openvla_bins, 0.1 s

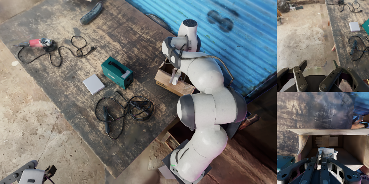R 256 -192 1155, 3 41 91, 85 47 -24, 9. L -416 352 742, -29 5 96, 80 -54 27, 85. Camera 1222, 0 -44 -90

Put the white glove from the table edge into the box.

130 134 138 130 129 128 1 128 128 128 128 128 128 246
